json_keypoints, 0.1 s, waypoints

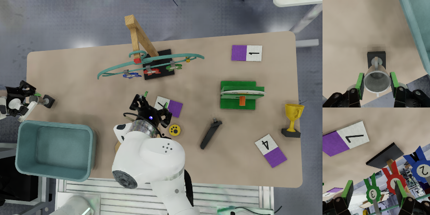R 539 -48 122, 63 -4 -77, 46 82 34, 79. L 540 481 107, 0 1 -100, -87 49 0, 49. Camera 467 -210 860, 5 19 -98, 1 -98 -19
{"right": {"points": [463.4, -43.5, 214.9, 516.5, -88.5, 105.4, 562.1, -7.5, 138.7]}, "left": {"points": [539.6, 480.3, 226.7, 509.4, 497.9, 106.8, 569.9, 463.8, 106.6]}}

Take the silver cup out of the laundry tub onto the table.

{"right": {"points": [459.2, -28.4, 214.5, 500.7, -68.8, 98.4, 557.5, 2.4, 135.7]}, "left": {"points": [540.1, 479.1, 206.7, 526.6, 488.1, 86.8, 552.7, 473.7, 86.5]}}
